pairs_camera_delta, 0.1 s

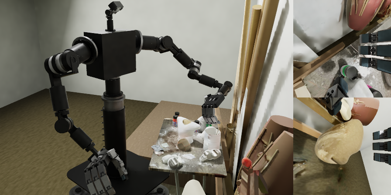R -133 398 1243, 57 82 0, 52 -36 77, 114, tips -112 -40 144, -161 -173 131, -137 -196 130, -110 -215 123. L 456 150 1909, 33 86 39, -5 43 -90, 61, tips -112 59 136, -121 129 137, -96 147 135, -72 166 128. Base. Head 28 52. Camera 895, 0 -94 -34

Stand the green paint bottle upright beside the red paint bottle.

R: position x=+0 y=+0 z=+0 rotation rx=+0.0 ry=+0.1 rz=+0.0 index index_x=+0 index_y=+0 index_z=+0 ring ring_x=+0 ring_y=+0 ring_z=+0 | L: position x=+0 y=+4 z=+2 rotation rx=+0.0 ry=+0.0 rz=+0.0 grip=-1 thumb thumb_x=+0 thumb_y=+0 thumb_z=+0 index index_x=+1 index_y=-1 index_z=+0 middle middle_x=+0 middle_y=+0 middle_z=+0 ring ring_x=+0 ring_y=+0 ring_z=+0 | base forward=+0 left=+0 turn_left=+0.0 | head pan=-0.2 tilt=+0.0
